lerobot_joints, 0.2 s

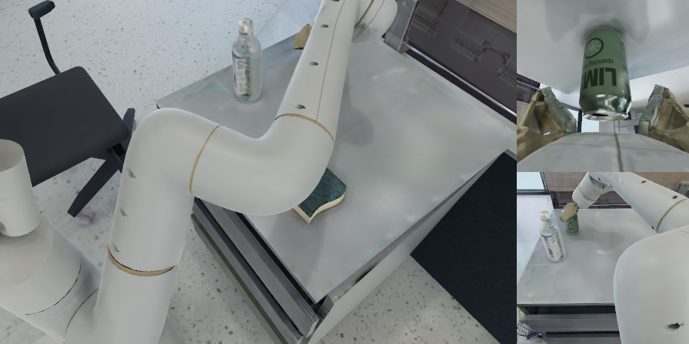R joints 22 32 10 50 16 63 -214, 752 104 97, 33 55 -77, -86 51 0, 110. Camera 170 -408 669, 34 45 -83, 80 -61 0
{"j1.pos": 21.5, "j2.pos": 32.0, "j3.pos": 10.3, "j4.pos": 50.2, "j5.pos": 15.6, "j6.pos": 62.6, "j7.pos": -214.2, "grip.pos": 65}

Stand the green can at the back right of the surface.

{"j1.pos": 21.9, "j2.pos": 32.4, "j3.pos": 10.6, "j4.pos": 50.8, "j5.pos": 15.3, "j6.pos": 61.3, "j7.pos": -214.0, "grip.pos": 59}
